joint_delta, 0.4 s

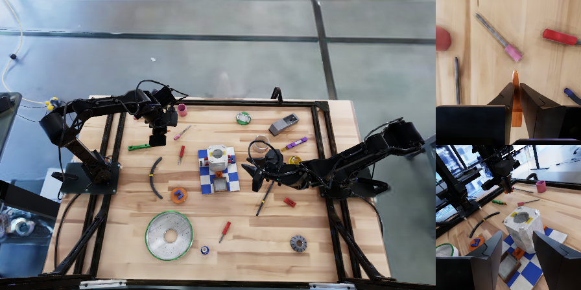R joints 16 74 27 23 41 39, 14 -98 173, 44 84 -32, 75 -54 -38, 32. L joints 41 91 57 -45 3 38, 189 223 77, 7 -17 -98, -100 -5 -6, 7. Camera -314 6 1024, 42 0 -91, 1 -100 1

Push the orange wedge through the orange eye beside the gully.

R519514506523529507499 L470468486529515404493
